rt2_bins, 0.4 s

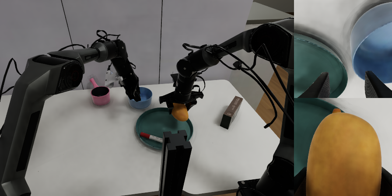R 350 -155 71, 20 0 -98, 4 -100 0, 61. L 429 -1 99, 8 -32 -94, 99 -7 10, 33. Camera -194 54 563, 79 -12 -61, -15 -99 0

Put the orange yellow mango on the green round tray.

0 111 129 117 128 127 119 202 130 129 128 127 128 130 169
